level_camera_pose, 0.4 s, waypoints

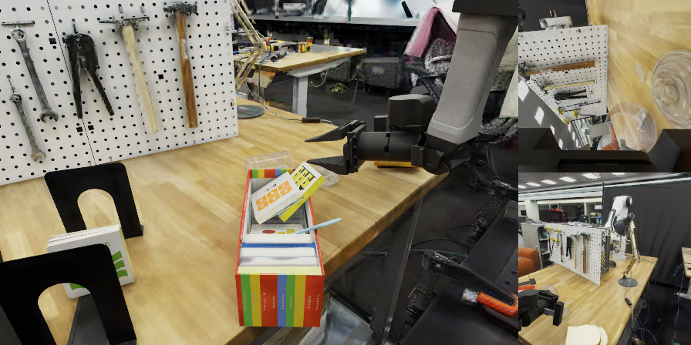R 99 285 604, -85 18 49, 9 97 -21, 41. Camera 383, -1 48 88, 100 3 0
R525571401415518549509597479041

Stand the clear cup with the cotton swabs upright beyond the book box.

R512574407415518549508598480040
